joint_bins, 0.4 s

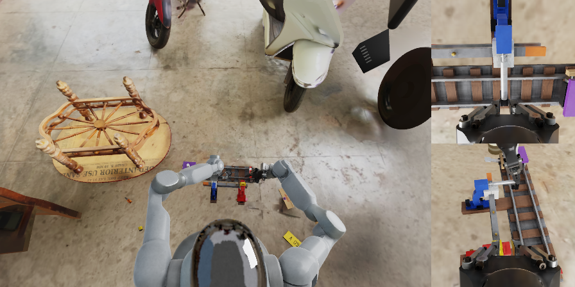R joints -22 48 -24 69 8 -14 -59, 509 -159 192, 10 57 -82, 99 -17 0, 20. L joints -8 -81 86 -52 43 -22 41, 586 38 125, 27 0 -96, 5 100 2, 14. Camera 46 17 1541, 47 1 -88, 0 -100 -1

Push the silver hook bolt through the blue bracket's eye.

128 128 128 128 128 128 128 53 132 134 117 118 136 130 136 0
